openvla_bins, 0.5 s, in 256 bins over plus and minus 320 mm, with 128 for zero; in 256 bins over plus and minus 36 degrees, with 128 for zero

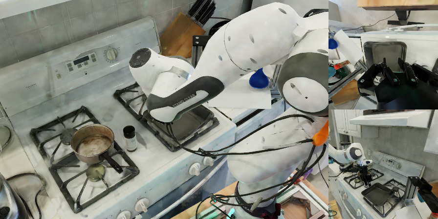R 39 27 1058, 30 48 82, -72 68 -14, 46. Camera 884, 0 -73 -68

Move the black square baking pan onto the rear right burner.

116 135 129 130 129 120 131
